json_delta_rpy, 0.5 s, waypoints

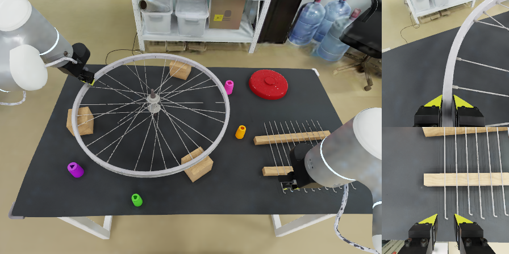R 376 -317 71, 10 1 -99, 3 -100 -1, 24. L 797 388 84, 32 -13 -94, -39 -92 0, 14. Camera 150 15 722, 56 -4 -83, -1 -100 4

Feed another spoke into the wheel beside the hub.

{"right": {"position": {"x": 7.0, "y": -0.2, "z": -27.3}, "rotation": {"roll": 0.1, "pitch": 0.0, "yaw": 0.0}, "grip": 0.13}, "left": {"position": {"x": -0.1, "y": 0.0, "z": 0.0}, "rotation": {"roll": -0.6, "pitch": -0.1, "yaw": 0.5}, "grip": 0.00}}
